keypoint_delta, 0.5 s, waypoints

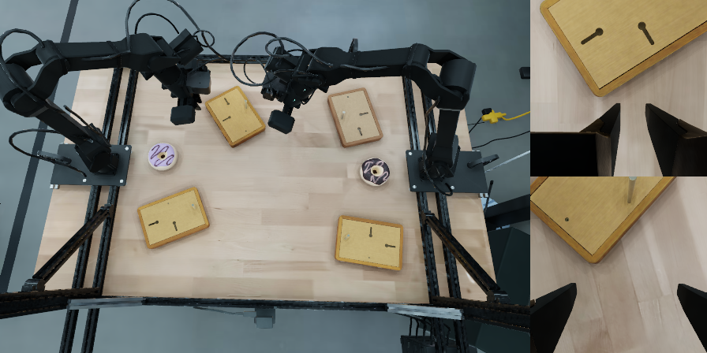R 32 806 454, -37 92 10, 30 1 95, 80. L -200 811 473, 28 96 0, -2 0 -100, 19. Camera 884, -1 95 30, 100 1 0

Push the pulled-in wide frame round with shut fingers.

R476512506530507540503506452 L505516500488504513487504487
